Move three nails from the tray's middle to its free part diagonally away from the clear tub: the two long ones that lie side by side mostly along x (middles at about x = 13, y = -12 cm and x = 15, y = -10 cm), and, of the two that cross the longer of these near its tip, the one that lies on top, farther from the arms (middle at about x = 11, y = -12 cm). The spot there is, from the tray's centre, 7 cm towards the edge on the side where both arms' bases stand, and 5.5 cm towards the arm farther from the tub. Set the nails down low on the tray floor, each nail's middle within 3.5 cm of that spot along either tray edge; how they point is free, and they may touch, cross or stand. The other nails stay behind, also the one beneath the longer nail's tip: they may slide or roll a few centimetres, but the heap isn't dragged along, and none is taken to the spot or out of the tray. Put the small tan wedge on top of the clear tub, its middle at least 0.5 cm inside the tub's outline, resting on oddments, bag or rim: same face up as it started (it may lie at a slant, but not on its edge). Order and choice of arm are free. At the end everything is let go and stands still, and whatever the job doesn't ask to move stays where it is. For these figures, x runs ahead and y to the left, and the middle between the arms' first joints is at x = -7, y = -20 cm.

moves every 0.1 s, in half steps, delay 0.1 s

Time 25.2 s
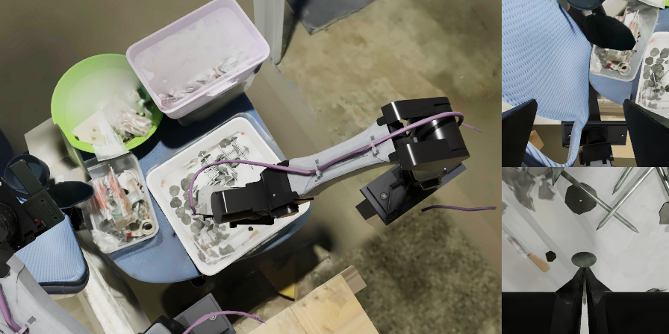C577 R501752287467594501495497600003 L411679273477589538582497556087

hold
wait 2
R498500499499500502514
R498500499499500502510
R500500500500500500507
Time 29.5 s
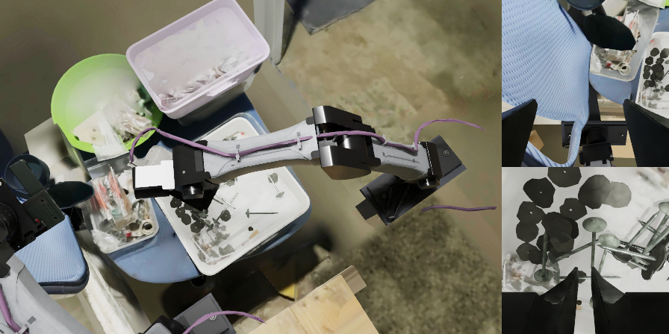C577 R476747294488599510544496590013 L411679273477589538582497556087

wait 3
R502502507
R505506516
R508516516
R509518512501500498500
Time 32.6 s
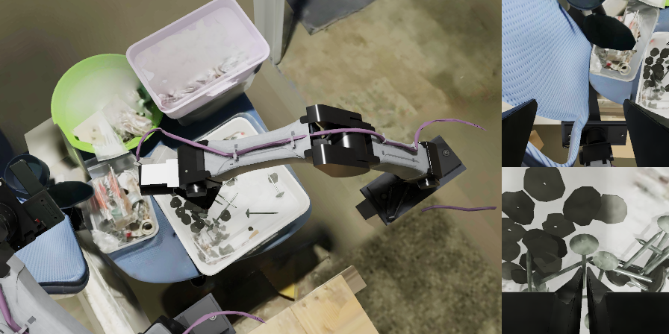C577 R477754296488599509545497589002 L411679273477589538582497556087

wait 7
R494492498500500503498
R487482498
R486474495
R483466492
R484452491
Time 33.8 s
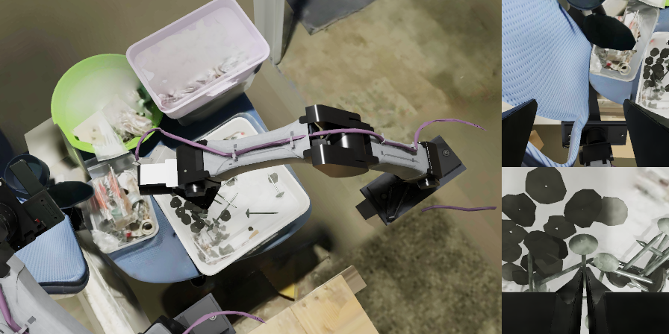C577 R476754296489599510545496589002 L411679273477589538582497556087

R484438491500500507498
R484428491498500509498
R484422491498500509498
R484430491500500510498
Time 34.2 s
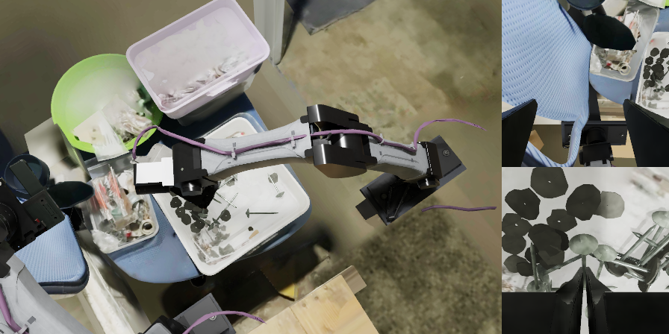C577 R477749296491599510545495589002 L411679273477589538582497556087

R482444491499500512498
R486454492500500510498
R489456492498500509498
R487456490498500509498
R487456490498500509498
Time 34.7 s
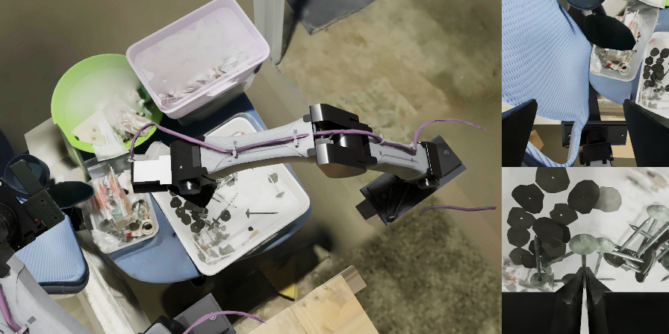C577 R476747296490599510545495589002 L411679273477589538582497556087

R487464490498500509498
R493472492500500507498
R497478498
R497480500
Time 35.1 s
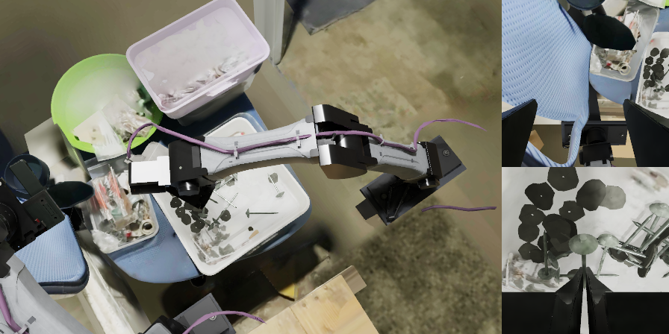C577 R475745295488599510545497589003 L411679273477589538582497556087

R497480500
R499486502
R499494502
hold
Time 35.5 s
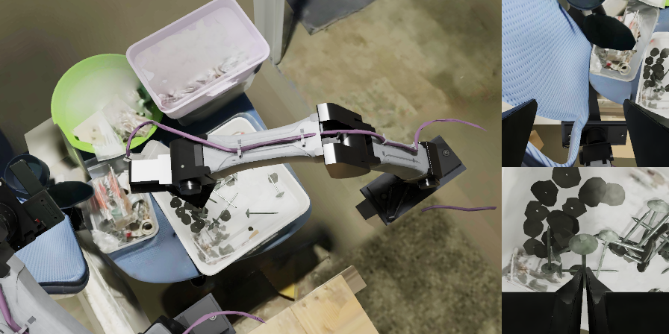C577 R474742295486599509545498589003 L411679273477589538582497556087

hold
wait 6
R521496498501494498498
R544488498501490498498
R571484496500482497498
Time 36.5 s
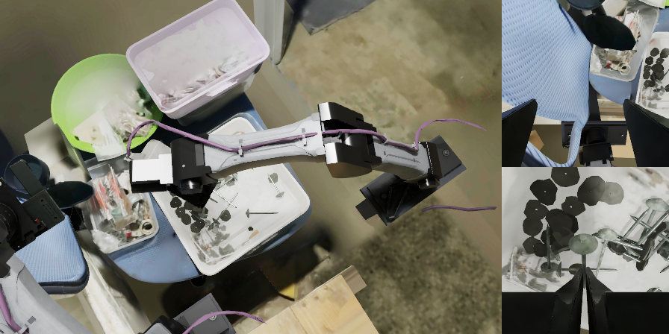C577 R477742295487599510545497589003 L411679273477589538582497556087

R584482491501476498498
R583488490500474497498
R587506488501472496498
R590520490499472494498
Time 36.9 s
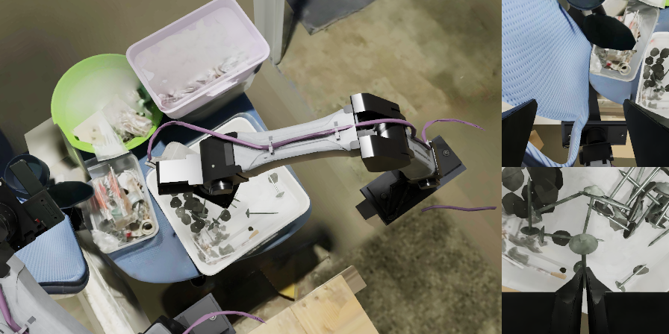C577 R489737294484598509536497593003 L411679273477589538582497556087

R594528491499472492498
R587538491499472492498
R578548489498474493498
R566548489496478492498
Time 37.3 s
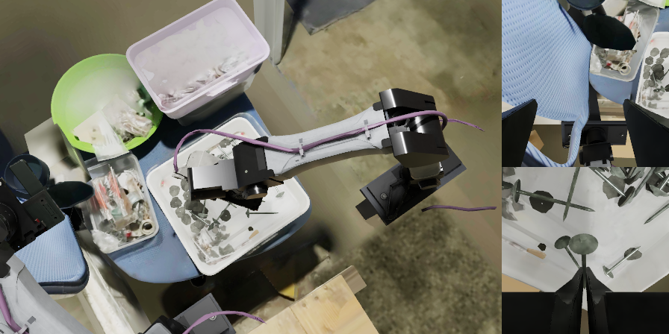C577 R501741294483598508525496597003 L411679273477589538582497556087

R550550493497484490498
R534550495498490493498
R526542495498492493498
R526538495497494490498
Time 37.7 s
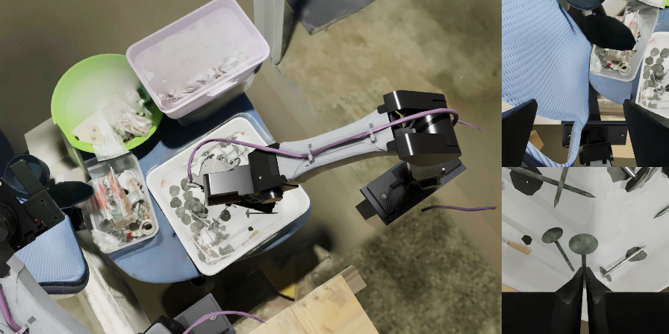C577 R506747294484598508521496598003 L411679273477589538582497556087

R522536494498494493498
R519534494498494493498
R522534494497494490498
R521534496497494490498
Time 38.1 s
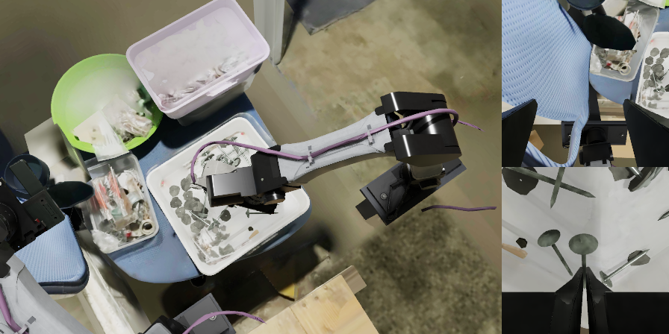C577 R506749293483598507520496598003 L411679273477589538582497556087

R521538496497494490498
R524542495498494489498
R516534495497494490498
R512528494497494490498
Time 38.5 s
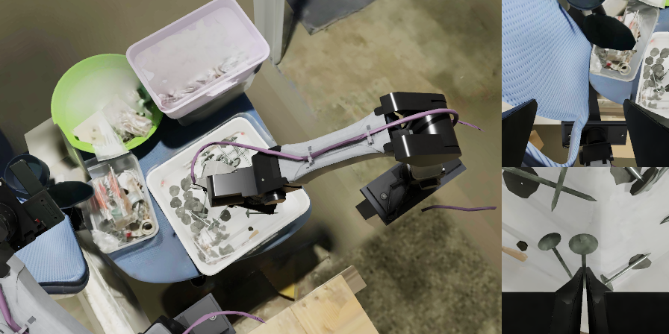C577 R506750293482598507520497598003 L411679273477589538582497556087

R513526492497494490498
R513526492497494490498
R512526494497496490498
R512526494497496490498
R512526494497496490498
R512524494499496492498
R508516496498496496498
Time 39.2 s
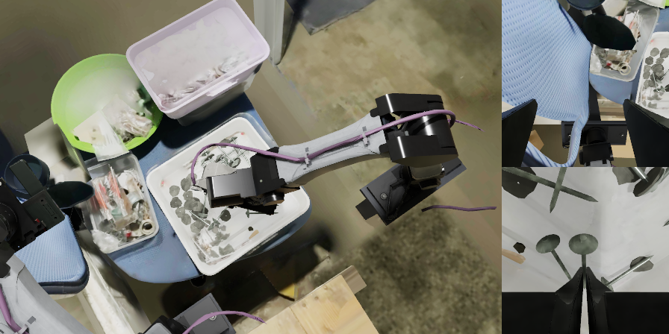C577 R507752293485599507519496598003 L411679273477589538582497556087

R505508496
R506506499
R509506502
R506504502
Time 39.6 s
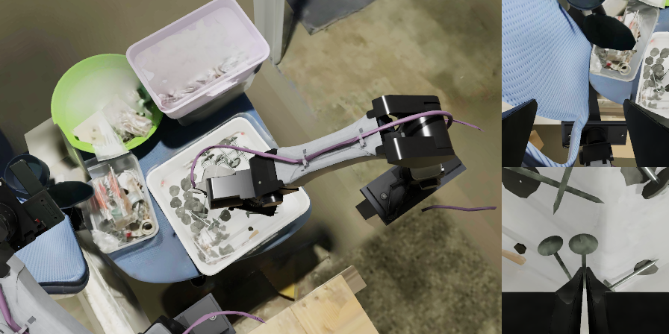C577 R507753293485599506518497598003 L411679273477589538582497556087

R503502502
hold
hold
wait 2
R500500500500500500514
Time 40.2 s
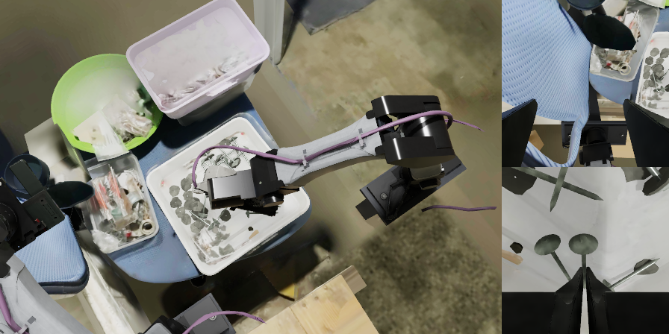C577 R507753293486599506518497598003 L411679273477589538582497556087

R500500500500500500512
R500500500500500500509
hold
hold
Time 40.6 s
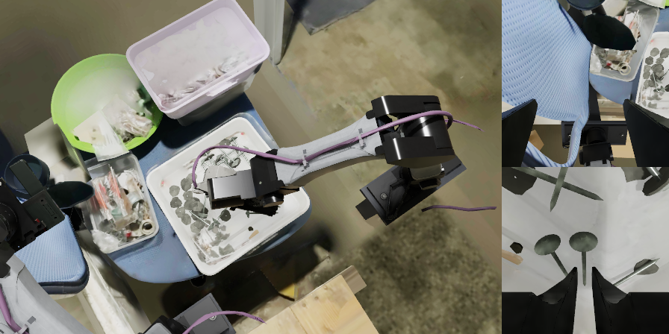C577 R507753293486599506518497598014 L411679273477589538582497556087

hold
R494492498
R487482498499500504500
R485470496
R482456497
R471436498499508504500
R457422500500514507500
R432420504498526509500
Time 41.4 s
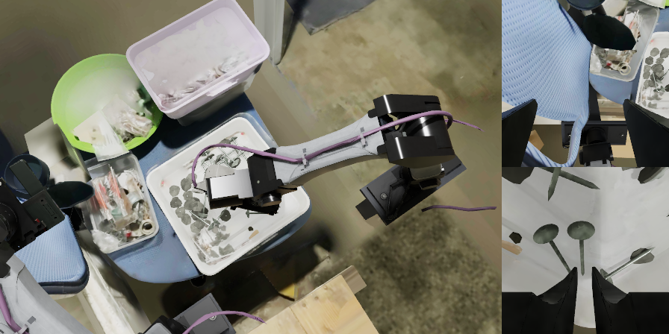C577 R507748293489599506518496598014 L411679273477589538582497556087

R414428510498538509500
R401454515500546507500
R403476519502548504500
R420488517502540504500
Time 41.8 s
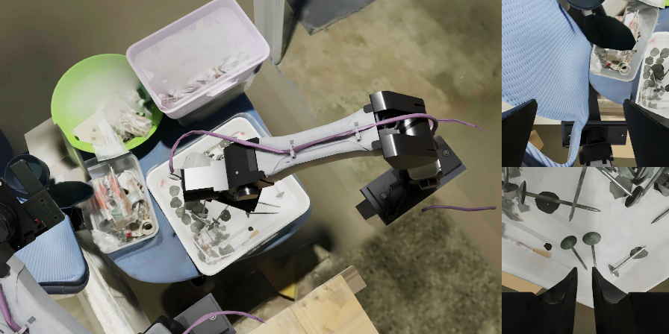C577 R494740293489599507534497594014 L411679273477589538582497556087

R430498517504536505500
R440502517504534505500
R446506519504532505500
R456504519505528504500
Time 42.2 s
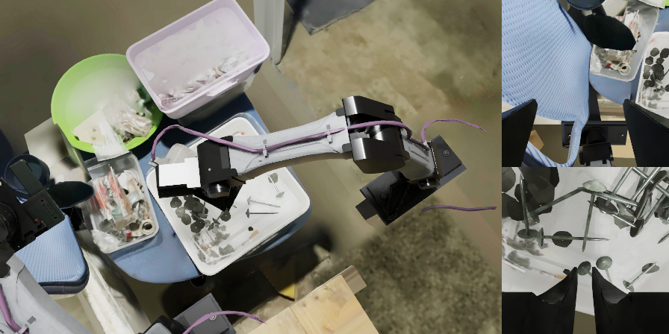C577 R486742293489599508547498588014 L411679273477589538582497556087

R470504517505522504500
R478506516504516505500
R486508515503512502500
R486512515503512502500
